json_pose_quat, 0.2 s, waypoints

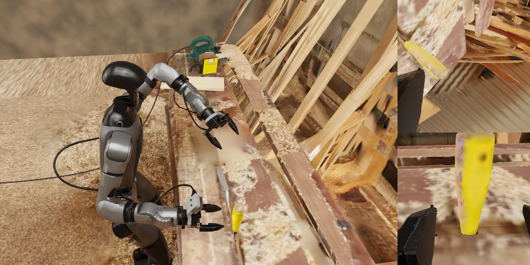R 300 -306 74, 99 -5 -10, -5 -100 0, 62. L 367 -79 207, 52 -69 -50, 66 -5 75, 80. Camera 166 -857 829, 10 80 -59, 99 -12 0
{"right": {"position": [0.300, -0.306, 0.074], "rotation": [0.015, 0.742, -0.018, 0.670], "gripper": 0.062}, "left": {"position": [0.367, -0.079, 0.207], "rotation": [0.498, 0.724, 0.478, 0.028], "gripper": 0.080}}

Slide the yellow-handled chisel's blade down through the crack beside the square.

{"done": true}
